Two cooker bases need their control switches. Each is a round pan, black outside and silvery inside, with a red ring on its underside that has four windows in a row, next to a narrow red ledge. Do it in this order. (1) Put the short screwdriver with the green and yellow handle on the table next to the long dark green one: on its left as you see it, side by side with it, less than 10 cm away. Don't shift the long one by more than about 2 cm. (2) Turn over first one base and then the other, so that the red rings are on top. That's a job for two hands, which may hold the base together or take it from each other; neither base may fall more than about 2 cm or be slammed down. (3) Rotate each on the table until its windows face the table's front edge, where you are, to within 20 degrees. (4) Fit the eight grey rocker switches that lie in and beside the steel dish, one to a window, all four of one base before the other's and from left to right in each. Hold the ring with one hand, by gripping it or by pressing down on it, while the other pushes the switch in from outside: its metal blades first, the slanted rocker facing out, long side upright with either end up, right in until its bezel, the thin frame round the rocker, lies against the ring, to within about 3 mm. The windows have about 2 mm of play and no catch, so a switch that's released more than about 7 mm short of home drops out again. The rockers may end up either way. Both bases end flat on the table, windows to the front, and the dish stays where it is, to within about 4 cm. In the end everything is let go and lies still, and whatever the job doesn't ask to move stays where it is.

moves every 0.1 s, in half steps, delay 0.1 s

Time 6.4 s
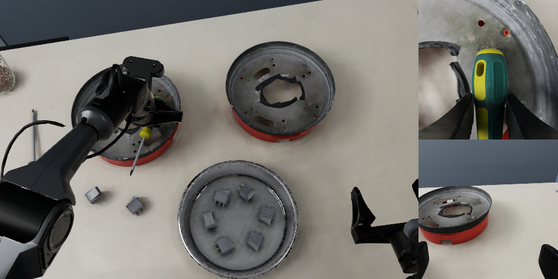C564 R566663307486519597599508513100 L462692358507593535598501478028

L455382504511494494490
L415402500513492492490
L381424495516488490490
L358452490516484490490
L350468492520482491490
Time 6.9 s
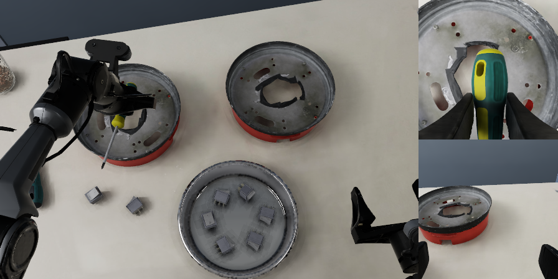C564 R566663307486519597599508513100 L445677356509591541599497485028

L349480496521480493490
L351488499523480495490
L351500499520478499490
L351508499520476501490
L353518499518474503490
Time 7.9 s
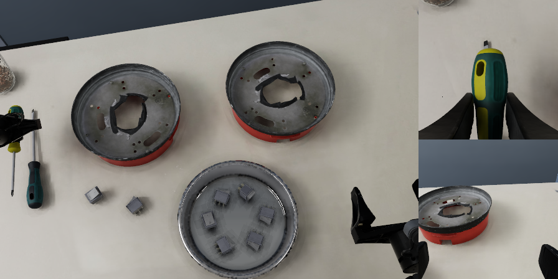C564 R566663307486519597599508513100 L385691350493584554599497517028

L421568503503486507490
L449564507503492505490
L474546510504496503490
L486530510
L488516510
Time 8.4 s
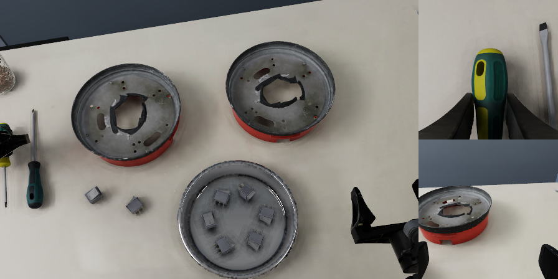C564 R566663307486519597599508513100 L377706349489584552598499522028

L488508510
L491504509
L491502507
L491500507
L491500505
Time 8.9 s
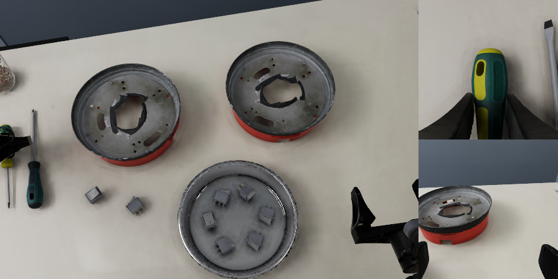C564 R566663307486519597599508513100 L376707350489584554597499522028

L493500503500498502519
L493500503500498502519
L493500503500498500515
L495498505
L495498505
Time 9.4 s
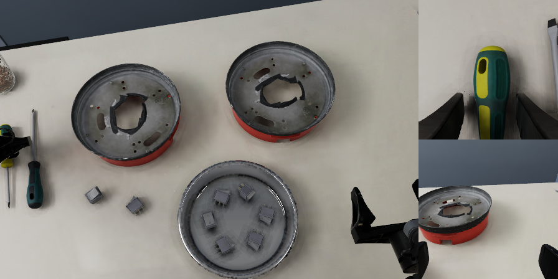C564 R566663307486519597599508513100 L376708349488584553597500523046

L495496507
L495496505
L497496504
hold
hold
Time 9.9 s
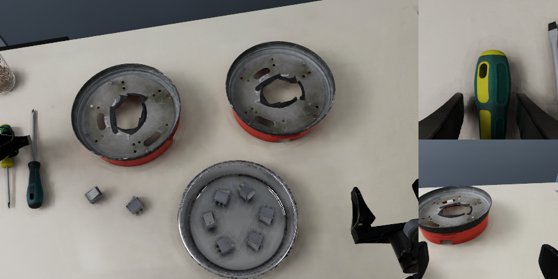C564 R566663307486519597599508513100 L375707350488584553597500523046

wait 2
R493502505490496499500 L499488496
R486504512482494499500 L497478495
R467508530460486496489 L499454492502500498500
R453510546445480492489 L499430492
R437512562439476487485 L499430494
R448510551457484488490 L501454494
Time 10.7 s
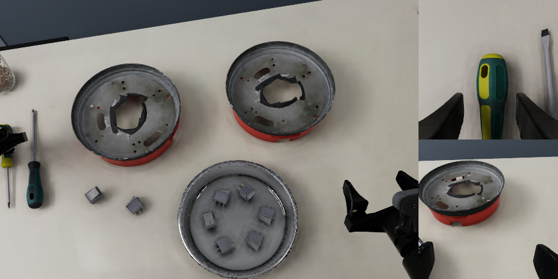C564 R559666314476547585597511522084 L376700349489583554597498523046

R441518560456486484495 L501464494
R426524578455488477490 L501476494
R409526598453486473491 L500482498
R402526605466492471487 L498486500
R400528607476494470490 L498488500
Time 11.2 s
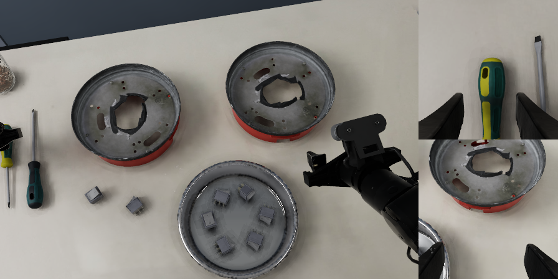C564 R542671331478575562596504529066 L376697349489584554597498523046

R402528607488502472486 L498488498
R403526609496506473490 L498488498
R403526609506512475487 L498490498
R405524610511514477491 L500494500
R405522612521518481500
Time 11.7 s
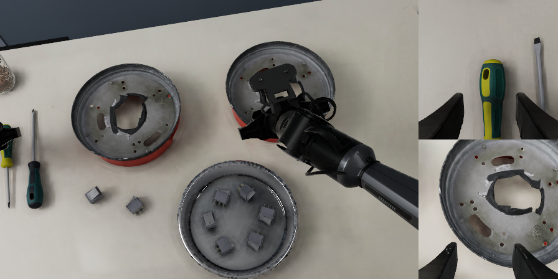C564 R520678353493580559596488527045 L376696349488583554597499523046

R407520612527520484500
R417522601528522488500
R428522591529520492500
R457520562521516495500
R480516540515512496500
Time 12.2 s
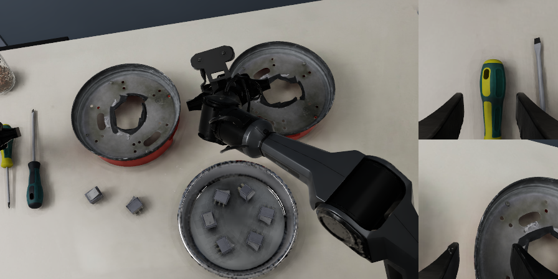C564 R501686373506570572597478513045 L376696349488583554597499523046

R497504520508508497500
R503496510507504497500
R503492507
R503492505
R503492505
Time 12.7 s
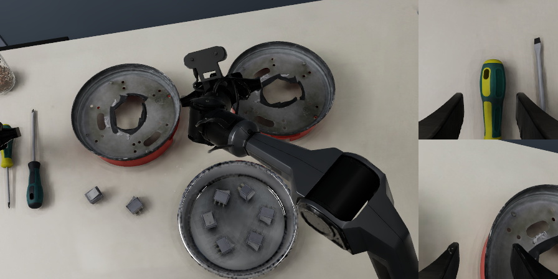C564 R500687375508568573597478511045 L376696349488583554597499523046

R503494505
R504494503
R502496502
hold
hold
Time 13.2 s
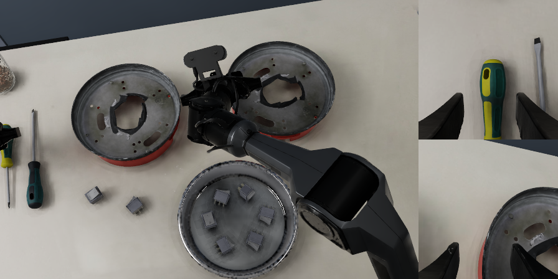C564 R500686376509567574597476510045 L376696349488583554597499523046

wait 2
R504508501 L500500500
R510514503 L498502500
R512528504
R514542502
R514550504
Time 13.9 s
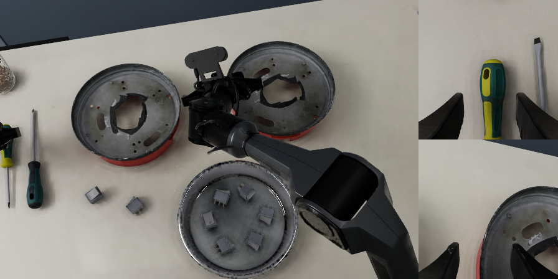C564 R501689376510566575597475509045 L376696349488583554597499523046

R516552504
R513544506
R514534504500502502500
R510522503
R508512501
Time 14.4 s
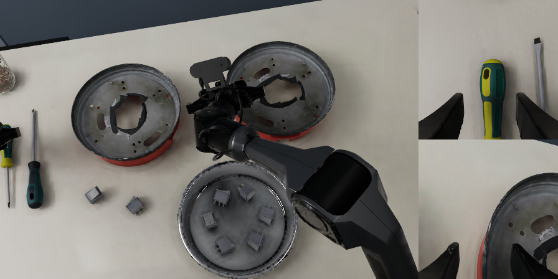C564 R503696376509566575597476509045 L376696349488583554597499523046

R506508501
R506508501
R506508501
R506508501
R504506501498498500460
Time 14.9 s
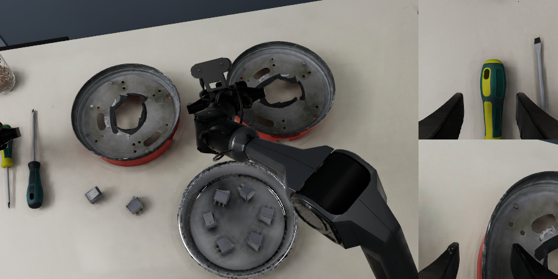C564 R503696376509566575597476509045 L375696349488583554597499523046

R504504501500500500460
R502502500500500500472
R500500500500500500492
R500500498500500500494
R500500498500498498494
